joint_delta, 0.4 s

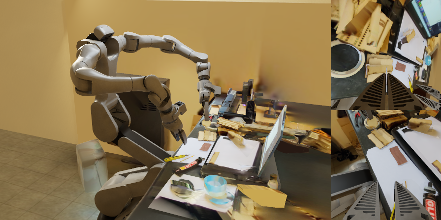R joints -17 -72 -76 -116 54 -51 36, 491 -147 74, 16 49 -86, 90 -43 -8, 41. L joints 4 67 99 -88 -157 46 22, 551 143 89, 23 -63 -74, 25 -70 67, 2. Camera 958 -1669 818, -32 88 -34, 94 34 0

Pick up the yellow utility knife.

R455501597455782251140495 L510556501556511532463498
